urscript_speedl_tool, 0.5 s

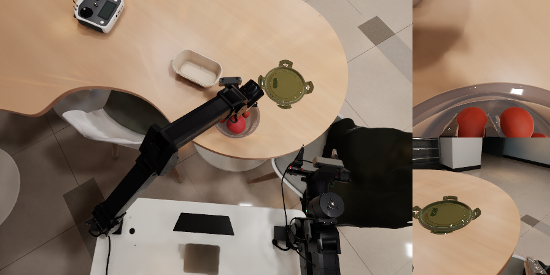R 347 762 199, 19 11 98, 98 -3 -18, 88. L 97 883 397, -1 92 40, 100 -1 6, 19. Camera 915, 1 95 30, 100 -2 0

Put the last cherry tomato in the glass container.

speedl(in_tool([0.000, 0.000, 0.000, 0.00, 0.00, 0.00]), a=5) # right
rq_move(0) # right
speedl(in_tool([0.000, 0.001, 0.001, 0.01, 0.00, 0.00]), a=5) # left
rq_move(160) # left
